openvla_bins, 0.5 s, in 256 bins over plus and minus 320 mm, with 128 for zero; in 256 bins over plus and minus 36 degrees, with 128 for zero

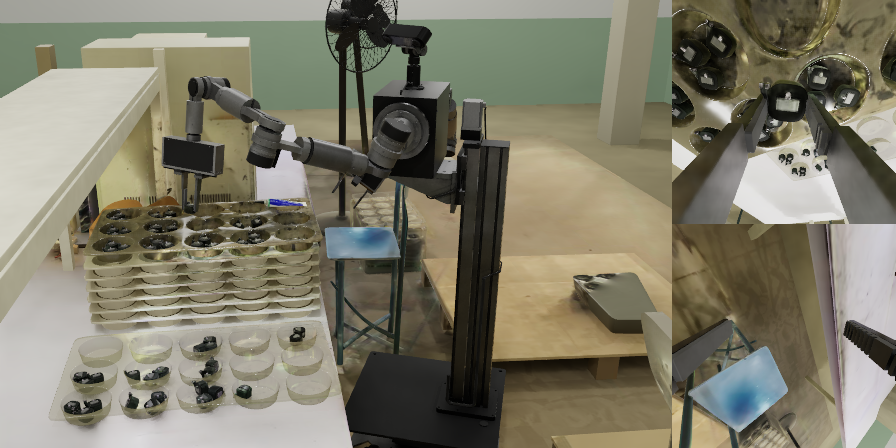R 34 -99 2786, -52 73 44, -80 -60 4, 92. L -382 -48 1941, -10 96 26, 92 19 -35, 29. Base. Head 59 43. Camera 921, 0 -94 -34

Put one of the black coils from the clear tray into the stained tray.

128 128 128 128 128 128 255 132 136 154 145 145 113 0 128 128 128 128 128
